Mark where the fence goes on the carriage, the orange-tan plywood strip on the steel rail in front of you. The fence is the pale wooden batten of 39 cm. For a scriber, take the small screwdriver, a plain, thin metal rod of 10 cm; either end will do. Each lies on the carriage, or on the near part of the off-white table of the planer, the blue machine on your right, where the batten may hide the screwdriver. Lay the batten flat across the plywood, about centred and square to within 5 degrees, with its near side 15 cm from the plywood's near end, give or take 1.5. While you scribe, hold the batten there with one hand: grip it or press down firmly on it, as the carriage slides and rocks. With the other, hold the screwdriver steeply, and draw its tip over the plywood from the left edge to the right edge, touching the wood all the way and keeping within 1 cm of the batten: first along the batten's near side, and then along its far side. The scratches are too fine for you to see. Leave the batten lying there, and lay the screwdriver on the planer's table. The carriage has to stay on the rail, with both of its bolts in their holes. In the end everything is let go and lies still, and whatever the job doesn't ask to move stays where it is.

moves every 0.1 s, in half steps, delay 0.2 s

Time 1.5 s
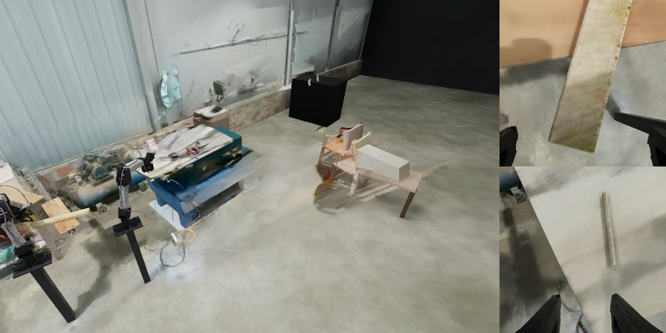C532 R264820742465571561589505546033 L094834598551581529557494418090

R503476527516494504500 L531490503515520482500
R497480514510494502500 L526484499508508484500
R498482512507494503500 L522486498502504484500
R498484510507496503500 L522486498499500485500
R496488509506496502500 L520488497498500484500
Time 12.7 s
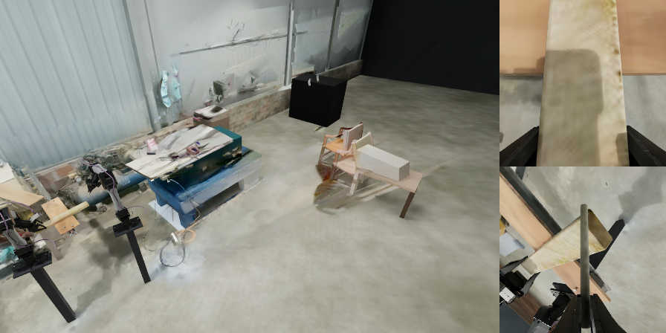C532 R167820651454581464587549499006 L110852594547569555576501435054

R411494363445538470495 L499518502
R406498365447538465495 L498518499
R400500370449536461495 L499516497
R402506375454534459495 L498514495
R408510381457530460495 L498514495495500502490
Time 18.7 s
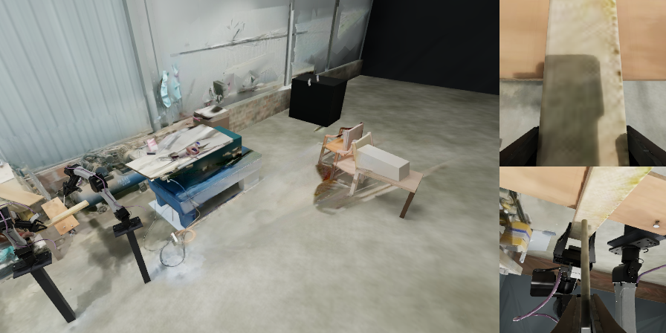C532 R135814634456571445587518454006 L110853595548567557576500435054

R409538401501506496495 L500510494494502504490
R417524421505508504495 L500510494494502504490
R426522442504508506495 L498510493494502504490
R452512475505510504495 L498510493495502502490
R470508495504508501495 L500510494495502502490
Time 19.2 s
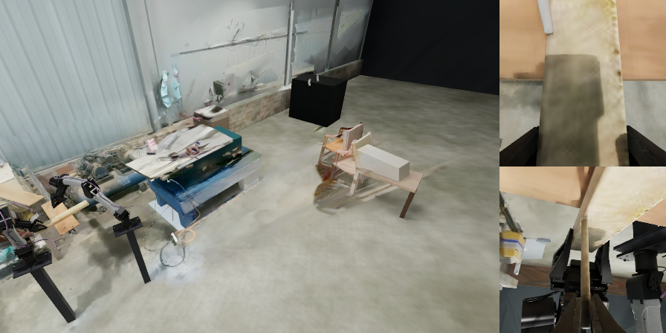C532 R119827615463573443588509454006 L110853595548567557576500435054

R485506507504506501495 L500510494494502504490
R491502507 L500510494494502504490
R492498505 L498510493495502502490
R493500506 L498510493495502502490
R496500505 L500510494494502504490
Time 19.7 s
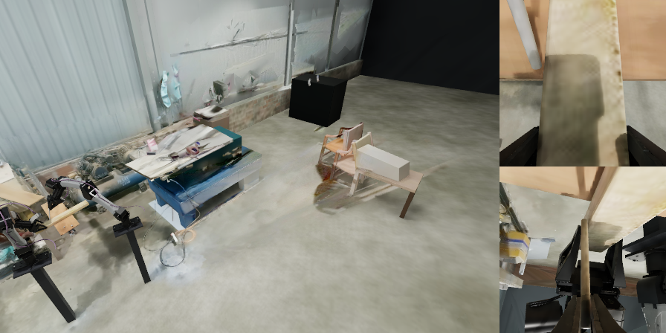C532 R115828613460573444587510451006 L110853595548567557576500435054

R497498503 L501510492493500502490
R497498501 L499510491493500502490
L498510493493500502490
L501510492493500502490
L498510493493500502490
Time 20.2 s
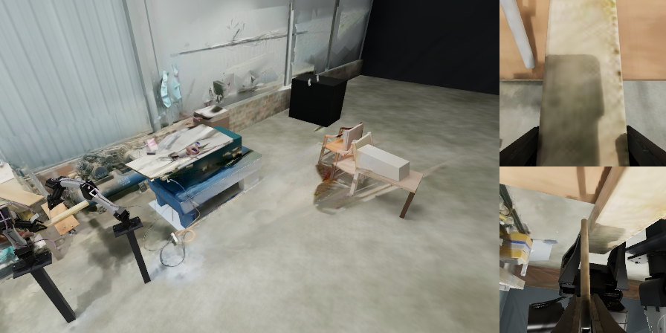C532 R115828614459574446586511451006 L110853595548567557576500435054

L501510492493500502490
R502508494504502500495 L501510492493500502490
R504518491506504500495 L498510493493500502490
R512524485506504500495 L501510492493500502490
R515506482505502504495 L500510494493500502490
R512502485504502506495 L498510493493500502490
R510512491 L498510493493500502490
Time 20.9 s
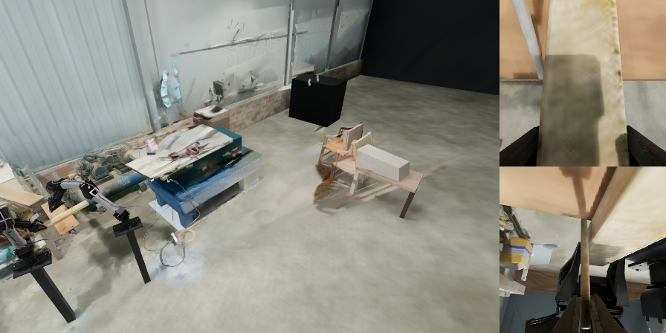C532 R115834613460575447586510450006 L110853595548567557576500435054

R509522493 L500510494493500502490
R508530495 L500510494493500502490
R512530492 L498510493493500502490
R515528489 L499510491493500502490
R524528494502498494495 L499510491493500502490
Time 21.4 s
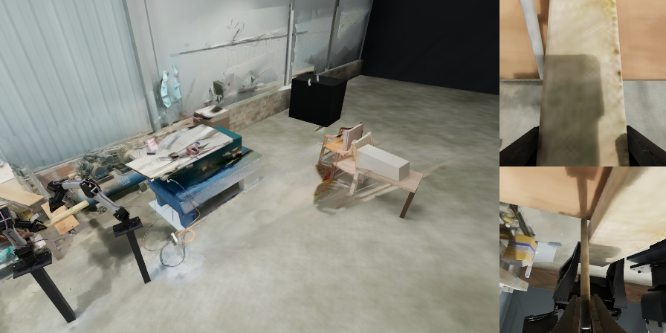C532 R116834613456574449585514449006 L110853595548567557576500435054

R530526499501498492495 L500510494493500502490
R542524508501498492495 L500510494493500502490
R552522516500498489495 L501510492493500502490
R561518525500498489495 L498510493493500502490
R573518534501500485495 L499510491493500502490
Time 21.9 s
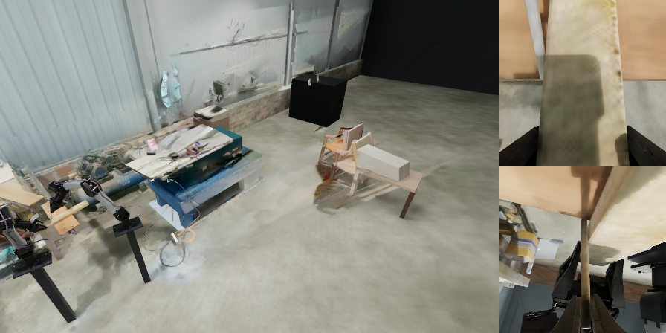C532 R117834613453572449584518449006 L110853595548567557576500435054

R582514544500500483495 L501510492493500502490
R585512547501502481495 L499510491493500502490
R585512547501500481495 L499510491493500502490
R583512547501500481495 L499510491493500502490
R584512549503500482495 L499510491493500502490
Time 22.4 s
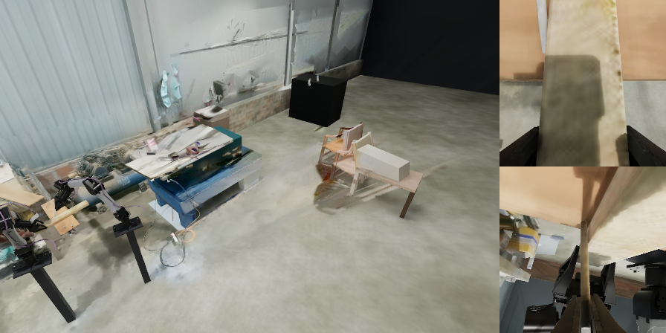C532 R123834619452570448584520449006 L110853595548567557576501435054

R585510552503500482495 L499510491493500502490
R585510552503500482495 L499510491493500502490
R583508551502498484495 L499510491493500502490
R582508549501498485495 L499510491493500502490
R582506549503498486495 L499510491493500502490
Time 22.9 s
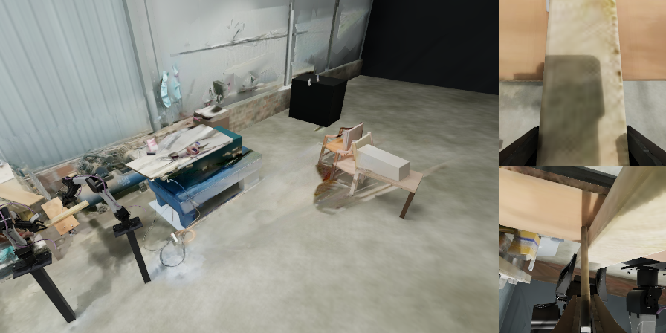C532 R131833629453571448584518449006 L110853595548567557576501434054

R582506549503498486495 L499510491493500502490
R582504549503498486495 L499510491493500502490
R580504548503498486495 L499510491493500502490
R578502547503498486495 L499510491493500502490
R556476539505498487495 L499510491493500502490
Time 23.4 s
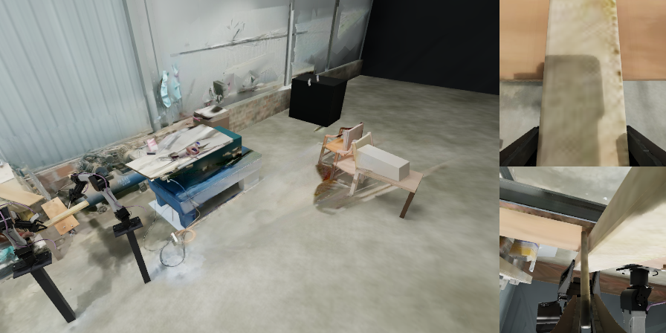C532 R139833640453571447584517449006 L110853595548567557576501434054

R530444529504496491495 L499510491493500502490
R501420515501494496495 L499510491493500502490
R493424508496494494495 L499510491493500502490
R510462495492496486495 L499510491493500502490
R524494488489496483495 L499510491493500502490
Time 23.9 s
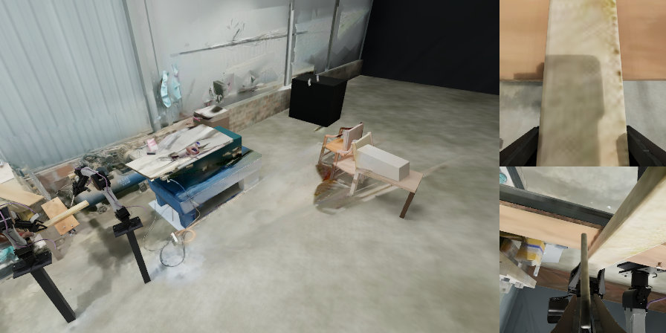C532 R142823651452574452583521448006 L110853595548567557575501434054

R533510481489496483495 L499510491493500502490
R525510486492498488495 L499510491493500502490
R516506491496498494495 L499510491493500502490
R514506492496498494495 L499510491493500502490
R512504492498498495495 L499510491493500502490
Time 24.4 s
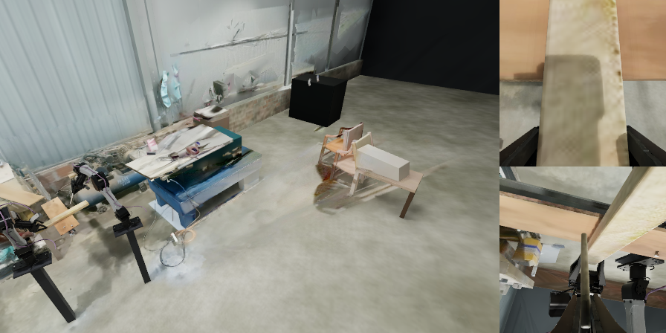C532 R142819650456574450584516449006 L110853595548567557575501434054

R508502495 L499510491493500502490
R505502498 L499510491493500502490
L499510491493500502490
L499510491493500502490
L499510491493500502490
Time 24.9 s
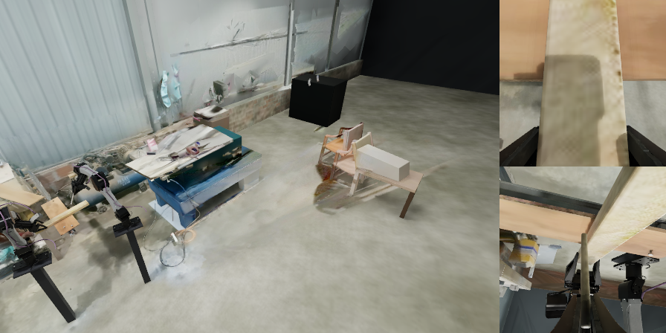C532 R143820649458575449585513449006 L110853595548567557575501434054

L499510491493500502490
L499510491493500502490
R508498524508500507495 L499506491496500500514
R517496550516500515495 L501502492499500497509
R551490586533500526495 L501494492499500497533
R580470616550500536495 L501480492499498497525
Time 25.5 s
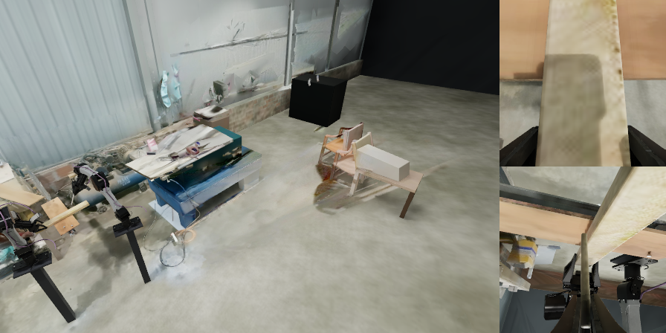C532 R144822650459575448586512450006 L110853596548567556575501434060

R604450625567496543495 L499466491499498497514
R608440627576494546495 L499454491
R608448621579490539495 L495438492
R608458621580488531495 L494430489
R609464623583488523495 L488410480501494498500
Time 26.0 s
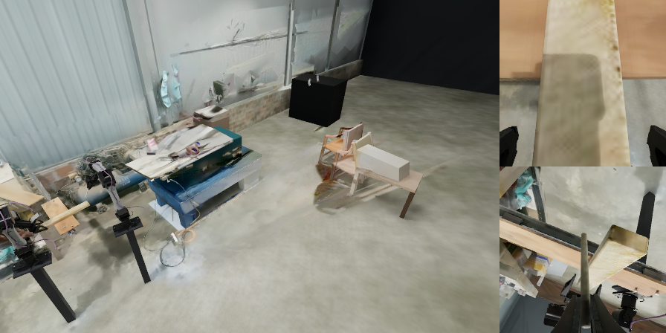C532 R165820670446578470580538453006 L110852595549567556575500434089

R614464623585490518495 L482394469500490496500
R616460622586490511495 L463382456498472495500
R615454623588490506495 L457380445498458495500
R615454625588490499495 L467402447497458492500
R617456624586492492495 L479424454495464490500
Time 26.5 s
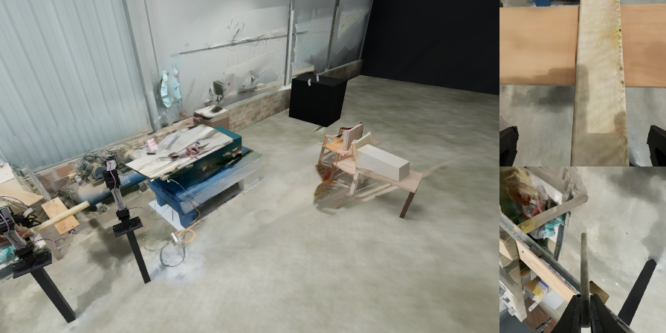C532 R191816693438578504575561474006 L103836594542567561580504440089

R620456623587494484495 L495456468494476487500
R622452624587496480495 L502474477494484489500
R623450626585496473495 L506478483497492492500
R624448629586498466495 L505478487498494495500
R625454631582500461495 L502478488499494497500
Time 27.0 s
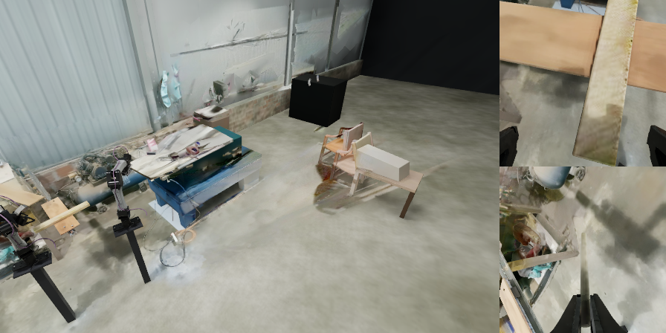C532 R220814717445573540580560502006 L099827589534567566588501453089

R626464634579504455495 L502478488501494498500
R628476635570506452495 L502482490
R628480635567510448495 L503486493
R625480631563512447495 L503494497
R624474629561512446495
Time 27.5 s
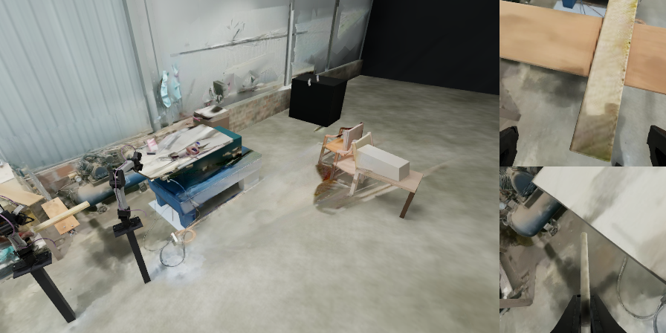C532 R243812736462565566591537517006 L099825588533567567589500455089

R607492612554510454495
R593512598544508463495
R566522574535504475495
R546530558527502485495
R527508542523500490495
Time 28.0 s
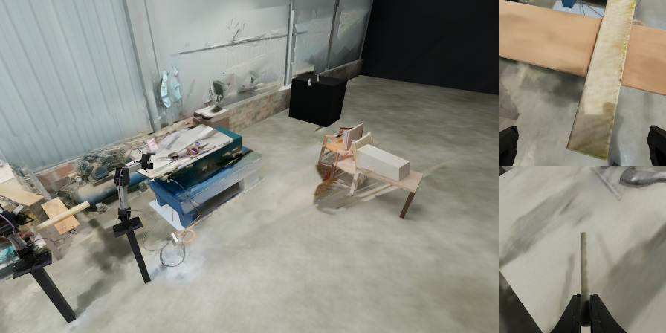C532 R263819754481556581598509517006 L099824587533567567590499456089

R515484534522500493495
R509468527521500495495
R509466523519502496495
R508472518516502498495
R508474518516502498495
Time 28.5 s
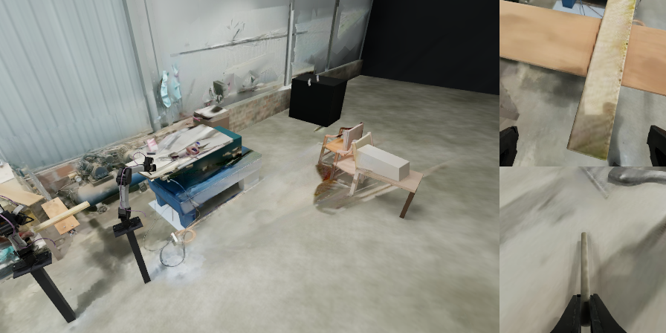C532 R267825758484553583598504517006 L099824587533567567590499456089

R507478515513502499495
R506484511509502499495
R504492506
R503498503
hold
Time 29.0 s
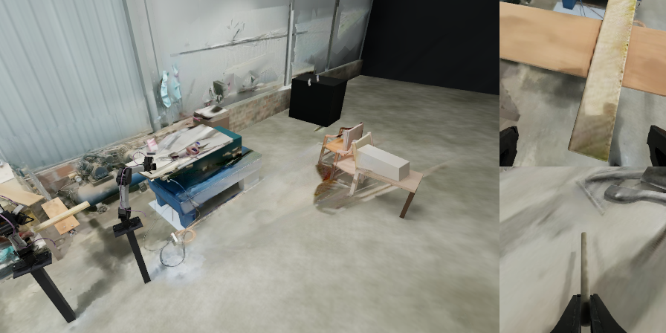C532 R267821760484548586599501517006 L099824587533566567590500456089

hold
R501504498
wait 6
R500516500
R498530499
R500546500
R499552502
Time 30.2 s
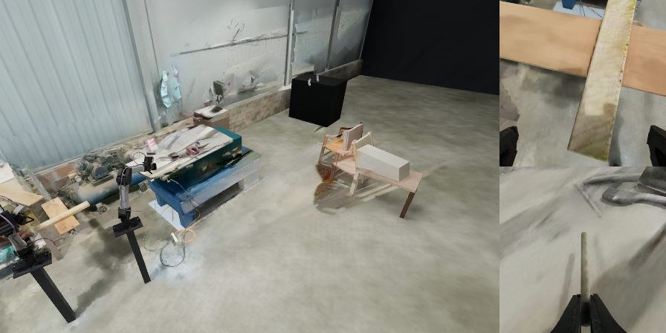C532 R268822760485548587599501516006 L099824587534566567590499456089

R500540504
R500528506
R499534502
R500542500
R499540497
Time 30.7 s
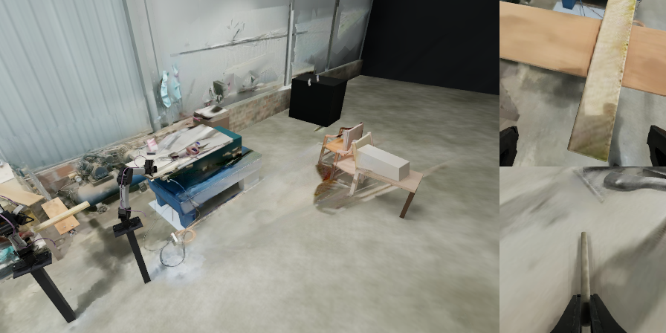C532 R268829760485546587599501517006 L099824587534566567590499456089

R500536496493500502495
R498536493491500501514
R498536493489500502507
R498534493489500502500
R498520495493500502500
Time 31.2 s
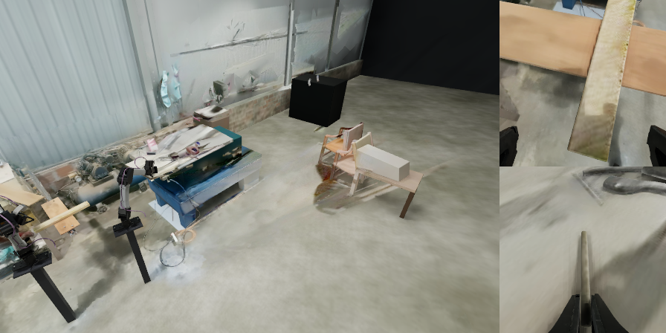C532 R268830761485544589599500517011 L099824587534566567590499456089

R500506496
hold
hold
R499500497500500500513
R499500497500500500513
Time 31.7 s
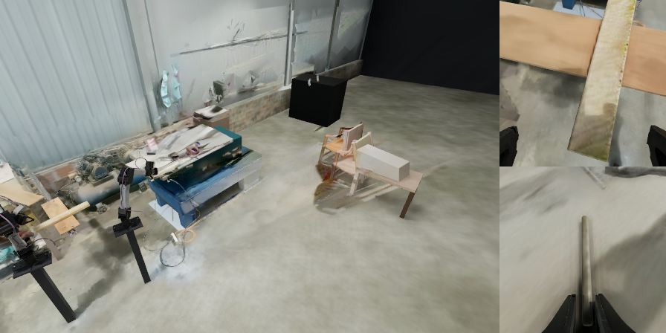C532 R268834760485547587599501517013 L099824587534566567590499456089

R499500497498500499508
hold
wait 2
R499482497498498499506
R497464497498498499506
R501434485500500500524
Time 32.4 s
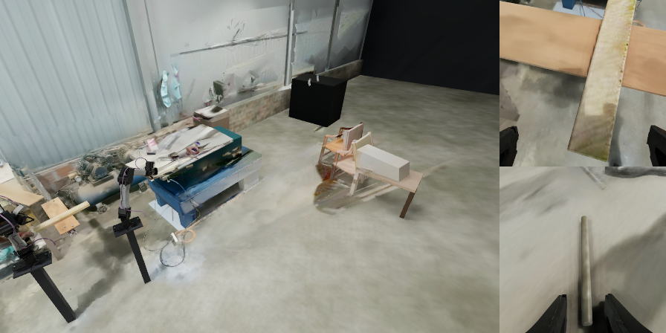C532 R268834760485547587599501517027 L099824587534566567590499456089

R503404475503500499521
R507382464505500498534
R512362462512500496524
R511370466514498497527
R508388469512496496515
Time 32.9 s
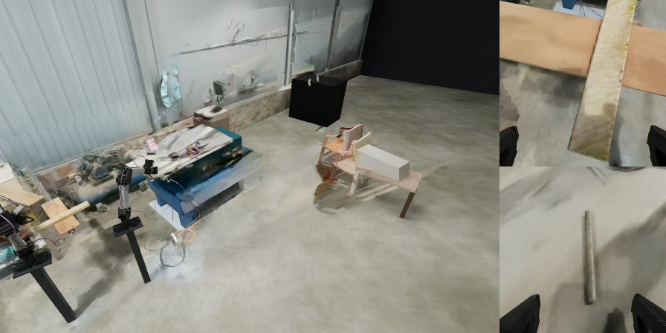C532 R268828755485553584599504516069 L099824587534566567590499456089

R502420484512496496508
R498444495510494497500
R495452502511494498500
R496452505512494496500
R499448508517496496500
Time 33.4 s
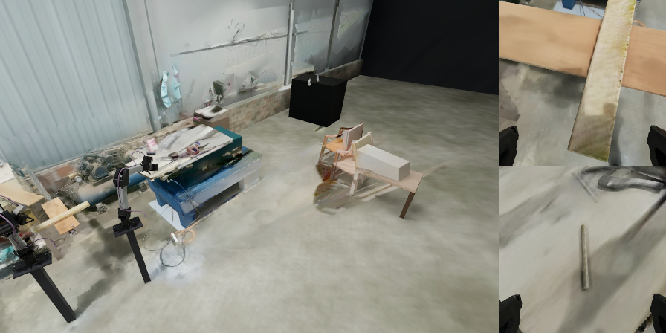C532 R270818749486553584599504514089 L099824587534566567590499456089

R498446510517496496500
R498448510517496496500
R501452509515496495500
R500466504512498496500
R501484503
